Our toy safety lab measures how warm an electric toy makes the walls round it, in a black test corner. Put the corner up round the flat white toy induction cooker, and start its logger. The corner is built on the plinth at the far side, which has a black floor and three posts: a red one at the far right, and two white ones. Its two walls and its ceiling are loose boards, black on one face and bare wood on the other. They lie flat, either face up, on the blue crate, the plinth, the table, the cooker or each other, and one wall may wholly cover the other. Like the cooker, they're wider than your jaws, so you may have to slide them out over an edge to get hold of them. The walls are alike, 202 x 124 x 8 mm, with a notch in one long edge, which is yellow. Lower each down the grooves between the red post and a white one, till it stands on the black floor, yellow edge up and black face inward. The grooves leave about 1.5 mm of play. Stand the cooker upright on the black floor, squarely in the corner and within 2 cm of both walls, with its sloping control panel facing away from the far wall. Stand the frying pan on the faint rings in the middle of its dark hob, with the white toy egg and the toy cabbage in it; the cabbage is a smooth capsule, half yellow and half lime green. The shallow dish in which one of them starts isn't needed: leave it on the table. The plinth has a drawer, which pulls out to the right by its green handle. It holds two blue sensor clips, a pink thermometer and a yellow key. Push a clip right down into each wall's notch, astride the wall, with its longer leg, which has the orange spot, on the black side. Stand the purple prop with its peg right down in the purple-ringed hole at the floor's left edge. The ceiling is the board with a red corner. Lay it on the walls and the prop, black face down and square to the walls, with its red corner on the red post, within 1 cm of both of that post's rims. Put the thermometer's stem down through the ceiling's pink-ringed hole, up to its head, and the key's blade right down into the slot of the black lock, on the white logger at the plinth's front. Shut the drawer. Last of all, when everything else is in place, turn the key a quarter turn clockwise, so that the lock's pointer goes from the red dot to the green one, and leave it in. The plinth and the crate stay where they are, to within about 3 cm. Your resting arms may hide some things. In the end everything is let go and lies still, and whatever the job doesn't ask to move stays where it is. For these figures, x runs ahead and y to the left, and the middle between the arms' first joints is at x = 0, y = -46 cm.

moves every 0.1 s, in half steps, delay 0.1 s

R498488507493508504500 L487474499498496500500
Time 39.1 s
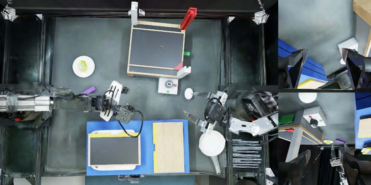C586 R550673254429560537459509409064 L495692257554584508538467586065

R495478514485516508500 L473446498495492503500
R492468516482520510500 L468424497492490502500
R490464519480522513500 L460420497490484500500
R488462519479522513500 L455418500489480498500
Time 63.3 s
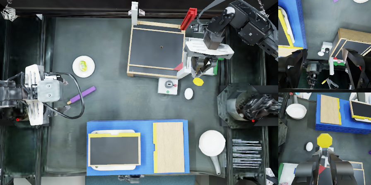C586 R552656273481577439403476500011 L452643258549587506488500599065

R452478462473490508490 L530506495502504508500
R450480463472490511490 L557512488503510514500
R447480459470490511490 L570514485504512518500
R445482460470490511490 L576502484504512516500
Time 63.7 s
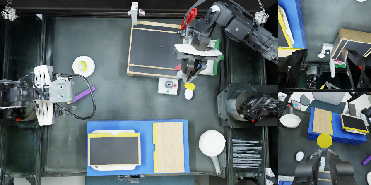C586 R543653268480566427404471500011 L458645258545589506490499599065

R443484460470490511490 L579492485503512514500
R443486460470490511490 L581488487503512512500
R441490459470488513490 L581484487503510512476
R439494461470488513490 L581482487502510510476
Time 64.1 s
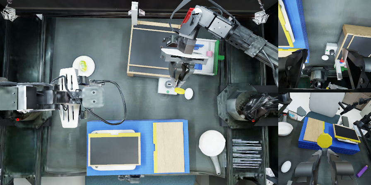C586 R534651263480552417406465501011 L471645256537593505496497600060

R439496461470488513490 L579480487504508509486
R439502461470488513490 L579478487504508507500
R438506463470488513490 L579478485502508508500
R438508465470488513490 L577478488501508506500
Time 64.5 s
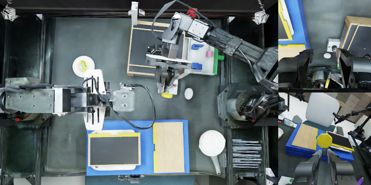C586 R523653258482536409409459502011 L486643255531595505499495600041

R437518468471488515490 L573480489503508505500
R439526469473488515490 L569482490503508503500
R444526472475490514490 L559482488501508504500
R459516477480492511490 L543484490
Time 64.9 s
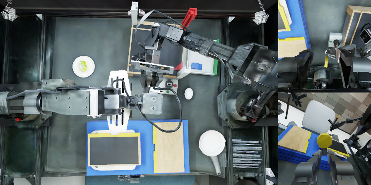C586 R513657255485523404411454503011 L498642254527596505502494600041

R477502483487494507490 L533490492
R491490488493496506490 L529494493
R498486490497498505490 L525496494501504498500
R502486489497498505490 L521496493
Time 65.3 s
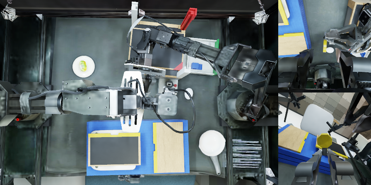C586 R508661253487515402412452504011 L506643254525597505504494600041

R502486491 L517492492
R502486489 L513490493502504500500
R502486491 L511490493
R502488493 L510490491
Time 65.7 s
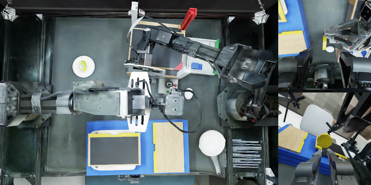C586 R508660253487514402413451505011 L510645254524597505504494600041

R503492495 L512490491
R501494498 L506488492
R502494500 L501486494
L496484493
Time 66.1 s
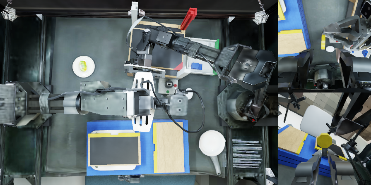C586 R508659252487514402413450504011 L512646254524597505505494600041

L496484493
L496482493
L496484493
L494486493
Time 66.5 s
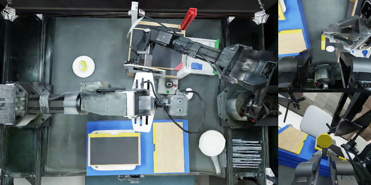C586 R508659252487514402413450504011 L512646254524597505505494600041

L495486497
L496486499
L496486499
L498488499
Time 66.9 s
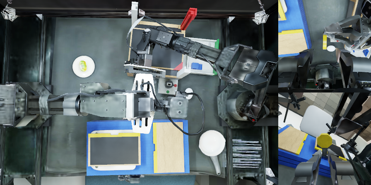C586 R508659252487514402413450504011 L512645253524597505506493600041

L498492500
L500496500
hold
hold
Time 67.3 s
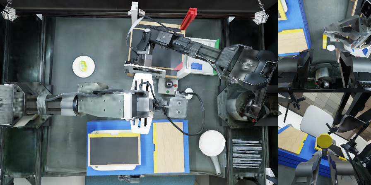C586 R508659252487514402413450504011 L512644253525597505506493600041

hold
L503516503
L507532502
L505536505
L503538505
L503536505
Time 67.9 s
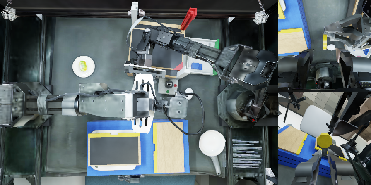C586 R508659252487514402413450504011 L513647253526596505506493600041

L501534506499500502500
L501530506
L501528506
L500526508
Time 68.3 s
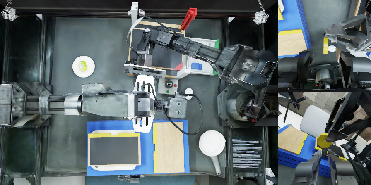C586 R508659252487514402413450504011 L514651253526596505507493600041

L500528508
L500524508
L498518511
L498518511
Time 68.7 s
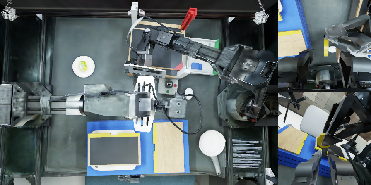C586 R508659252487514402413450504011 L514653253526596504507494600041

L498516511
L498514511
L496512511
L496514509
L496512511499498504460
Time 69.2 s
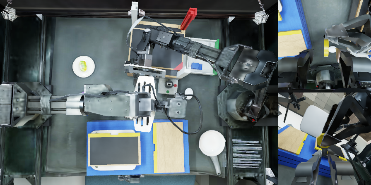C586 R508659252487514402413450504011 L514654253526596504507494600041

L498510509499498502460
L498506507499498502472
L498508500499500502492
L500506502500498502493
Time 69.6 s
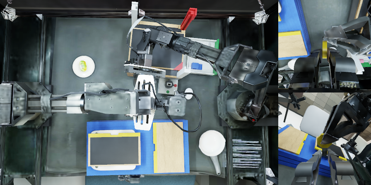C586 R508659252487514402413450504011 L514654254526597504507494600007

L499506502500498502493
L499504502500498502493
L500506502
L499504502
L500504502
L500504502
L500504502
L500504502
L500504502
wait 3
R500500498500498500522
R500500498500498500522
R500500500500500500517
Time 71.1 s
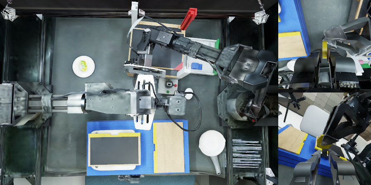C586 R508659252487514402413450504015 L514655254525597504506494600007

L502494493
R499502502 L502494491
R499502502 L502494491
L502496491
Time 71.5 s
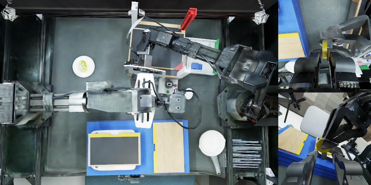C586 R508659251488513402413450504031 L514656255524597505505494600007

R502498533 L500494492
R507492562 L499494494
R508492586 L499496494
R507498574 L499494494
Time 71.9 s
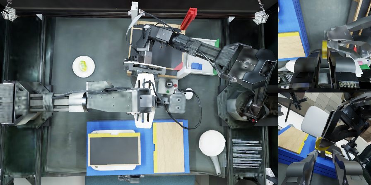C586 R509657256489514402414450503031 L514656255524597504505494600007

R533496545513500503500 L499494496
R559492523527496508500 L500494500
R552488510525496509500 L500496502
R559484504529496511500 L499494502
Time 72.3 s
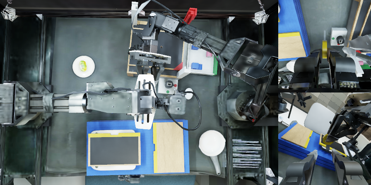C586 R514656263489522403415447498031 L514656254524597504505494600007

R569488496534494512500 L500496502
R580484489541492517500 L500496500
R582486489543490516500
R579488487543490515500
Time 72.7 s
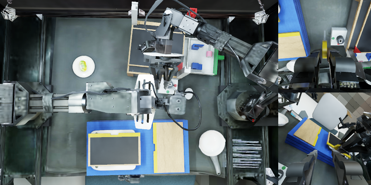C586 R526653262491541409421442482031 L514656254524597504506494600007

R575490486543488515500
R572492485541486515500
R568494484540484513500
R565496480540480513500
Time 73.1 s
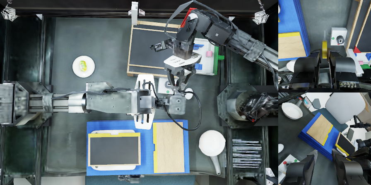C586 R539650260491562422429441461031 L514656254524597504506494600007

R560496477538478513500
R556496478538478513500
R552498477538478512500
R550500478538476512500
